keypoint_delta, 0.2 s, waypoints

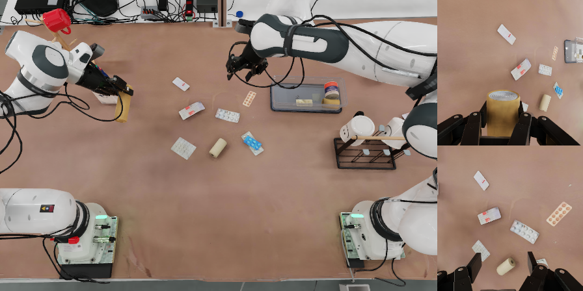R 57 799 568, -38 92 -9, 90 39 18, 71. L -352 820 519, 57 82 7, 82 -56 -11, 45. Camera 1038, -2 93 36, 100 2 0

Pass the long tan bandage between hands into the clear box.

R475504509496492495483498493 L536502514473518508541473496
